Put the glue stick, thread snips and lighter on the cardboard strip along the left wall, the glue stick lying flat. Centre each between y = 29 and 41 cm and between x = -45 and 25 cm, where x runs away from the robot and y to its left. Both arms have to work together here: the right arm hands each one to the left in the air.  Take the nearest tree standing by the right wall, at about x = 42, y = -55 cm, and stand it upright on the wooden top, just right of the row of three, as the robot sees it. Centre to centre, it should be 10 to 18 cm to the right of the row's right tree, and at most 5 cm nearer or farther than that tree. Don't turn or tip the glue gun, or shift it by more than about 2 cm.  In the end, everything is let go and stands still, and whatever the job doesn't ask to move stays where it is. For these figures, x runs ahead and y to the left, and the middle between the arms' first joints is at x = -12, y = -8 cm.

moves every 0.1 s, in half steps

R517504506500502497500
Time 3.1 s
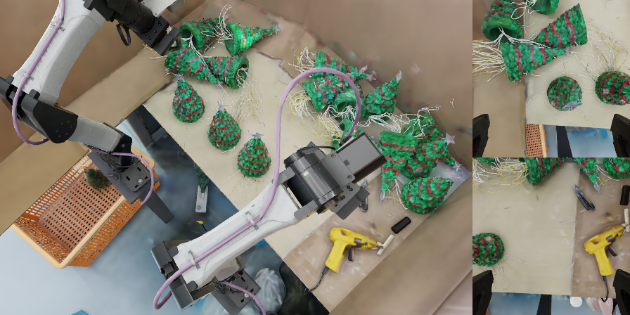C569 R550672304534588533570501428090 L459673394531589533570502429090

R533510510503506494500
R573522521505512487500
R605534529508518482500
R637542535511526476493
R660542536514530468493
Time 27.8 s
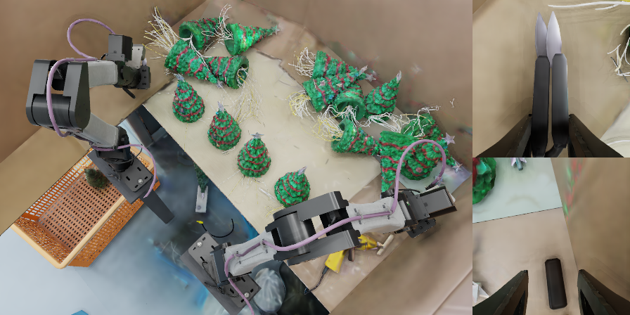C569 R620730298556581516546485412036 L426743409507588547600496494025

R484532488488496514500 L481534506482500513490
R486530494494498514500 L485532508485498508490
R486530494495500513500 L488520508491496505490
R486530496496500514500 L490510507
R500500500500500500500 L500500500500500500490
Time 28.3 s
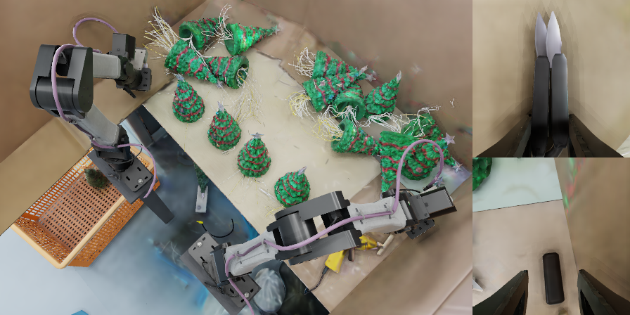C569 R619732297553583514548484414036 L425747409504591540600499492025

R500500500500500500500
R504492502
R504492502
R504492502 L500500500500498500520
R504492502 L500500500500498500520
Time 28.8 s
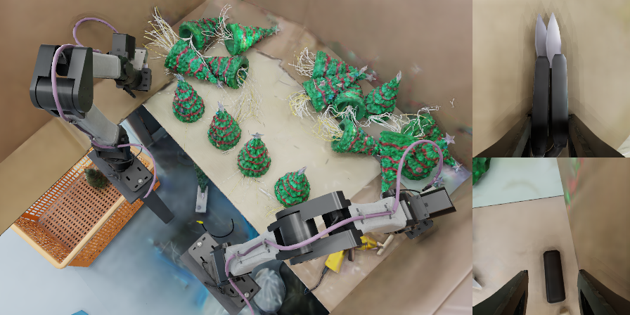C569 R618733297553584514548484414036 L425747409504591540600499492034

R504492502 L499500501500498500518
R504492502
R504492502
R504492502
R507506499 L500480500
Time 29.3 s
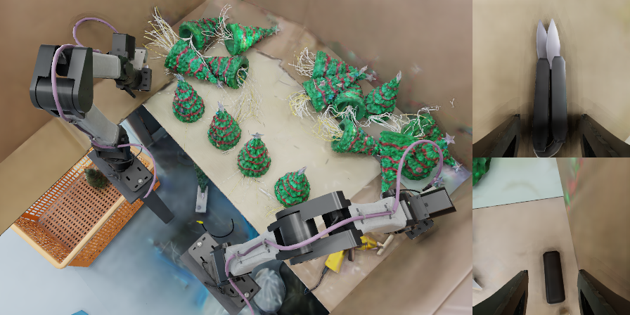C569 R619732297553583514548484414036 L425747409504591540600499492043

R510520496 L500458500
R512546492501500501500 L507416496
R512574489500500506500 L514380495
R502582490500500508500 L515390484
R496572496500498508500 L510418469493498501500
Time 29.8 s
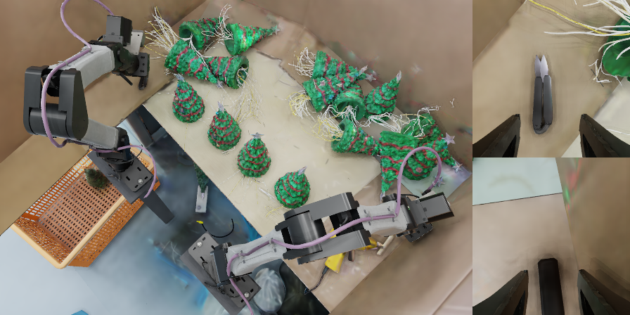C569 R621740296553584514548485414036 L428728411505589546600499491043

R495552494 L500470462486496502500
R493548493 L497498467484496503500
R492544491 L497504481490496501500
R492540491 L497498494
R492532491 L499494501
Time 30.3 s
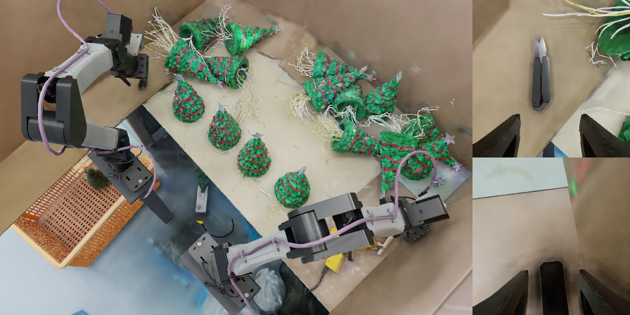C569 R621743296553583515549485414036 L428727406504592540600499491043

R492526491 L498494504
R492526491 L498492504
R492526491 L498494504
R492526491 L498496504
R492520491
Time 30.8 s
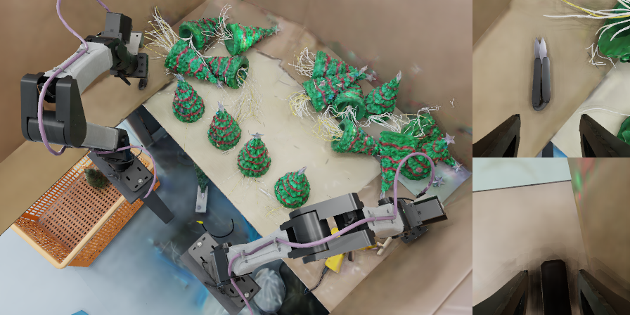C569 R621746296552584515549485414036 L428726406504592540600499492043

R495510491
R499500496
hold
hold
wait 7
R500498497499502499464
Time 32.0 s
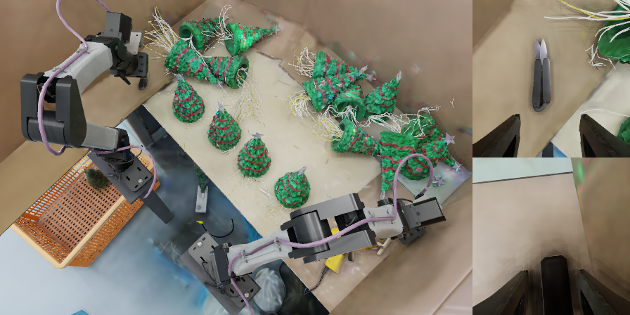C569 R620747296552584515549485414028 L427726407504591540600499492043

R500498497499502499464
R500498497499502499480
R500500497499502499480
R500498497499502499480
R497480500
R494460503
R482420527510502496490
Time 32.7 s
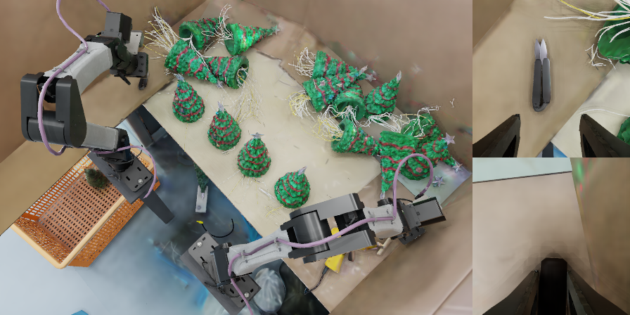C569 R620746295551585514548485414021 L427726407504591540600499492043

R468382554523504493490
R452350592542502486490 L507488505507498493500
R437342622556500484490 L515476511515496487500
R415354642567494488490 L533442519533490470500
R405364648574490492490 L550412525548486454500
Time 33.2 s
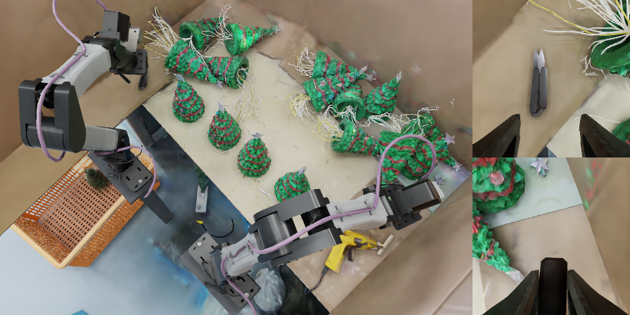C569 R610723305559576526541499409021 L429720409508587549600494495043

R397368642578488497490 L564386520558488436500
R395364641581486500490 L573374515560492426500
R387366643583480505490 L585366501556500416500
R378370646583476511490 L595360492552510412500
R368380646581470518490 L614364477540526407500
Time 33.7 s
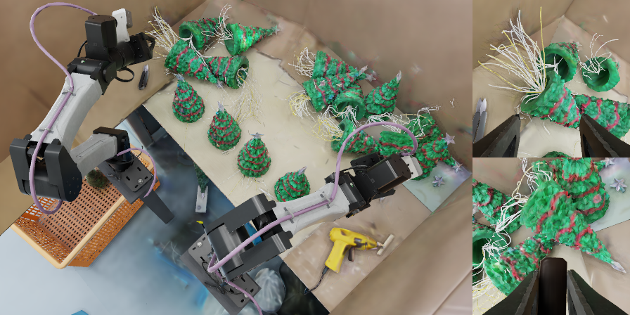C569 R590704326556560557543537418021 L442695410536552577588454490043

R360388643579464525490 L628370465531538407500
R352394637576460533490 L644386450513554410505
R345396633573456539490 L652400438498564415505
R337400627567450547490 L654418428482572424506
R328402620563446551490 L654432420474578432500
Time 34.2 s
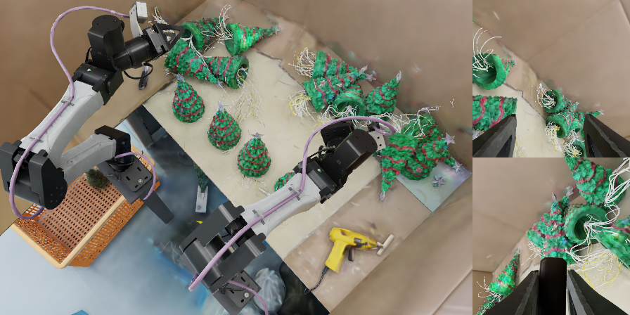C569 R566691349533542585541574447021 L469677400578521559548419467050

R319404607555442555490 L649454408463580444505
R311406596551438559490 L641456396458582451500
R311408574542436559490 L628458382457582458505
R313412559535436557490 L617450373458584463500
R341422536528444545490 L603454363458584471505
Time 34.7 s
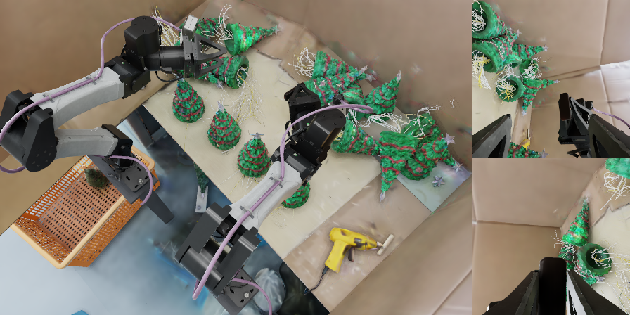C569 R537681365494526596519595476021 L496678381599513508514402484057

R366432522522452536490 L593458359457584477500
R408444508517466522490 L588462380468566483500
R435454502515474511490 L588466404479548486500
R452460500513478502490 L575466437491526487500
R456464499511480498490 L563468459499512487500
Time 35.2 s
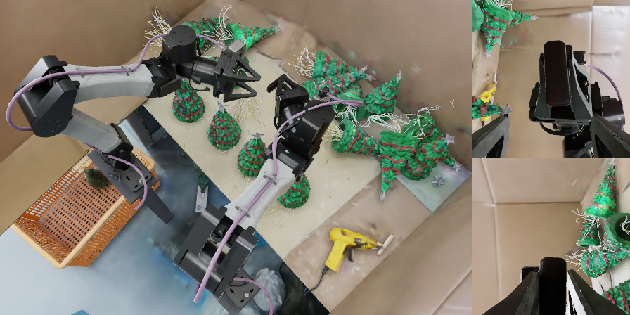C569 R528678367482520596508598481021 L515677361595506470507400502059

R459466499512482495490 L535472485503502489500
R459466499512482495490 L517474498503498489500
R465470500512484495490 L506480503503496492500
R476478500507488496490 L503482500503498492500
R489490499504494499490 L501486501503500494500
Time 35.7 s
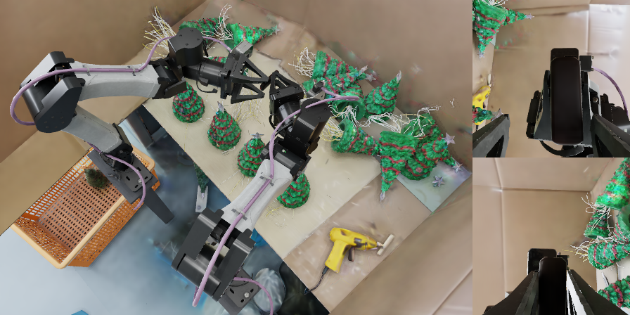C569 R523674367475516595510599487021 L518675359595505471505400502059

R496496501 L500486500505500493500
L500488500503500494500
L500490500
L499494499
hold
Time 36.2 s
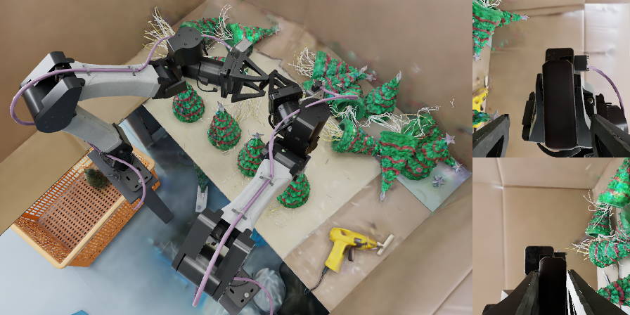C569 R522674367474515595511599487021 L518673360596503471503400501059

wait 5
L500494500
L500486500
L500486500500500500460
L499490499500500500460
L499498499499500501460
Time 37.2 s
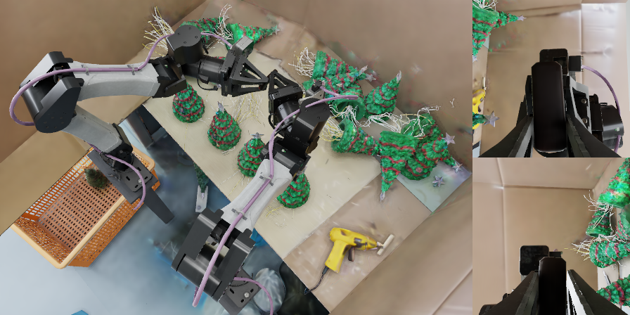C569 R522673367474515595510599488020 L518672360596502471502400500023

L499502499499500501478
L499500499500500503479
L499500499501502501479
L499500499501502501479
hold
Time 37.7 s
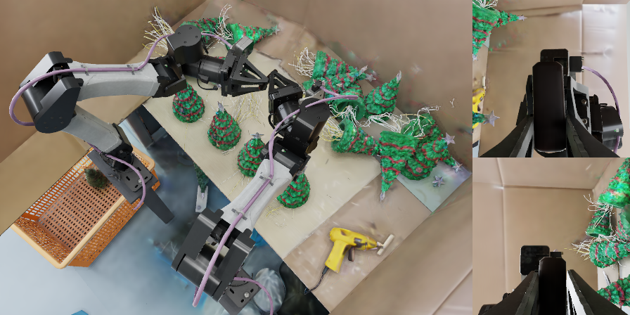C569 R522673367474515595510599488020 L518672360596502471503400501022

hold
R501502499500500500518
R501502499500500500518
R500502500500500500515
hold
